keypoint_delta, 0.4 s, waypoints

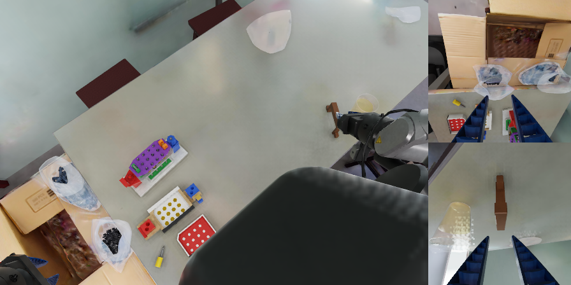R 412 791 404, -5 76 65, -100 0 -7, 35. L -373 696 -41, -6 99 14, -71 -14 69, 35. Camera 886, 0 93 36, 100 0 0

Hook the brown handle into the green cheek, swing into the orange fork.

R496542534496502498505503498 L500500500503501497497499503
